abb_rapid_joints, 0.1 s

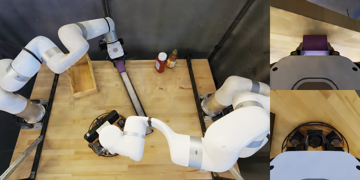R joints 69 63 -74 90 61 76 36, -206 20 96, 0 0 -100, -67 74 0, 32. L joints 30 62 29 115 -60 90 -39, 325 27 27, -63 -22 -74, 34 -94 0, 54. Camera -285 -63 890, 43 -1 -90, -4 -100 -1
T_ROB_R: MoveAbsJ [69.3,62.6,-74.5,90.4,61.2,75.8,36.2], vmax, fine, tool0;
T_ROB_R: g_MoveTo 32.4;
T_ROB_L: MoveAbsJ [30.0,61.6,29.2,115.1,-60.2,89.6,-39.3], vmax, fine, tool0;
T_ROB_L: g_MoveTo 54.0;

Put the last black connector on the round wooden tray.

T_ROB_R: MoveAbsJ [69.2,63.1,-74.0,90.4,61.6,75.4,36.2], vmax, fine, tool0;
T_ROB_R: g_MoveTo 0.0;
T_ROB_L: g_MoveTo 77.9;
